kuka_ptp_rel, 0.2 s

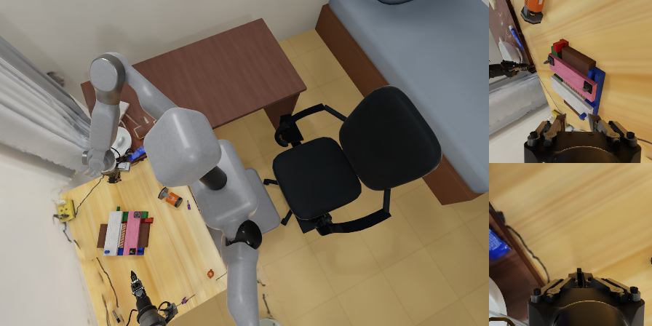R joints -98 -46 40 114 -7 12 -37, 441 -318 23, 24 -6 -97, 42 91 5, 7. L joints 96 38 -35 -107 38 -23 -35, 456 144 138, 27 -80 -53, 26 59 -76, 33. Camera -7 210 1188, -13 -28 -95, -90 43 0

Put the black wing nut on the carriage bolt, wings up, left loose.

R: PTP_REL {A1 5.30, A2 6.35, A3 -0.74, A4 -0.27, A5 2.44, A6 6.57, A7 4.28}
R: GRIP(0.0)
L: PTP_REL {A1 4.42, A2 -1.52, A3 -1.18, A4 -0.02, A5 -9.49, A6 -3.24, A7 -1.64}
L: GRIP(34.2)
